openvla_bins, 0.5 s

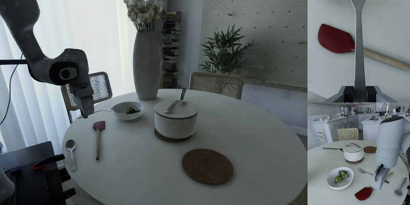R -313 55 840, 0 93 36, 57 30 -77, 14. Camera 484, -1 -92 -38

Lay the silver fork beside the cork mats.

153 150 93 128 135 132 0
